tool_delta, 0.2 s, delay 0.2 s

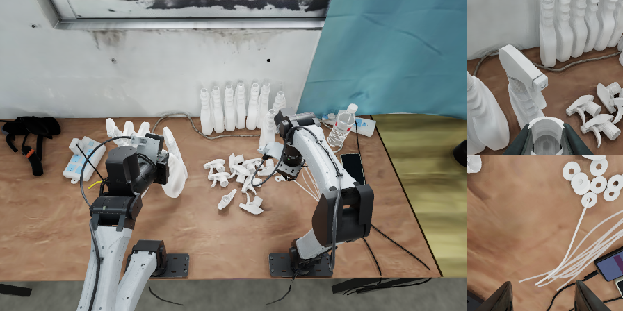R 192 728 408, 13 99 0, 53 -7 84, 42. L -201 616 401, 21 47 86, 97 0 -23, 20. Camera 899, 1 84 55, 100 -1 0

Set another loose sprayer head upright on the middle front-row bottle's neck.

R561477521501489492501 L477463494485499507480
